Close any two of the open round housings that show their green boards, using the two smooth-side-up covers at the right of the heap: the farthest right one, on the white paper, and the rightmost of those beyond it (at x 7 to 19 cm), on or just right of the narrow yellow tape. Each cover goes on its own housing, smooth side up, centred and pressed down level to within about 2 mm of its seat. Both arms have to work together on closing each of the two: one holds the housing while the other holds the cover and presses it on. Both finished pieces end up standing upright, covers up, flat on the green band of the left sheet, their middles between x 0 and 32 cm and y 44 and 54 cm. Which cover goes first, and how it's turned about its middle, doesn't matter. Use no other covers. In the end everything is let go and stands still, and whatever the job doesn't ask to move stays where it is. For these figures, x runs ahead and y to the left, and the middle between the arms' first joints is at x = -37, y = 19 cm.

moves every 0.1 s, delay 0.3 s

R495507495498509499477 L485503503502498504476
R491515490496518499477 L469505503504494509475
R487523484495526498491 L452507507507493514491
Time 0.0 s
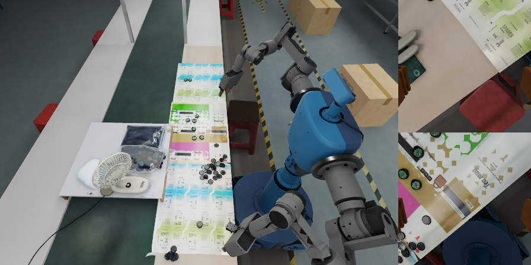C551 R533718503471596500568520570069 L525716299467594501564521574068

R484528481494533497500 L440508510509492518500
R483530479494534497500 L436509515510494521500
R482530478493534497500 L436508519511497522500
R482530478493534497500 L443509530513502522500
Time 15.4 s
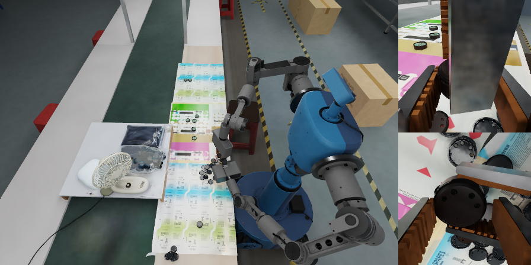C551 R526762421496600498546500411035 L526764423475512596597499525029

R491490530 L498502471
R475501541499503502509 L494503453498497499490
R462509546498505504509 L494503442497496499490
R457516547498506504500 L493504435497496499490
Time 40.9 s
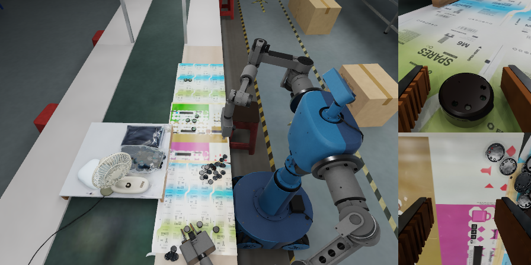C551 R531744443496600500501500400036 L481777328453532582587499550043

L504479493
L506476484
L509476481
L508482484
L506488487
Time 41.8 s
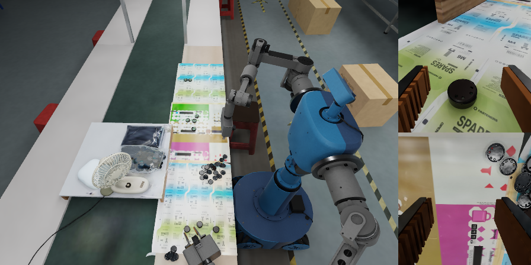C551 R531744443496600500501500400036 L486766321453532582587499550043

hold
hold
hold
hold
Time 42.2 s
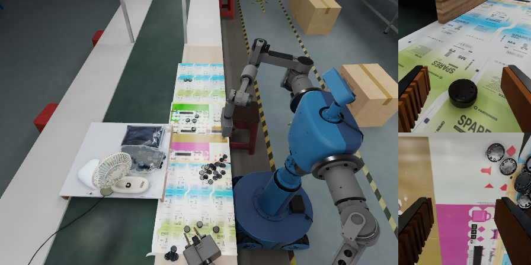C551 R531744443496600500501500400036 L486765321453532582587499550043

hold
hold
hold
hold
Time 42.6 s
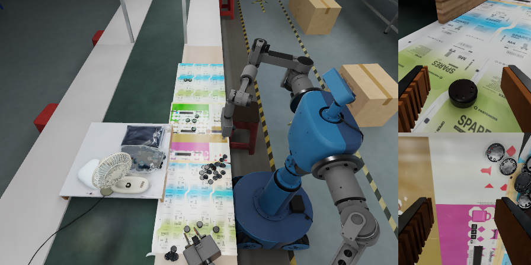C551 R531744443496600500501500400036 L486765321453532582587499550043

hold
hold
hold
hold
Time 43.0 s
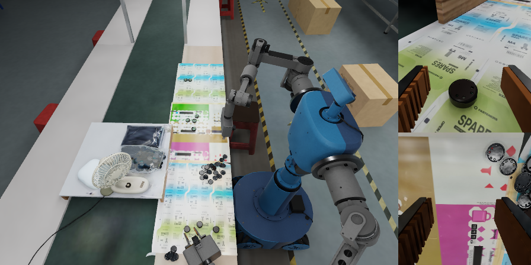C551 R531744443496600500501500400036 L486765321453532582586499550043

done
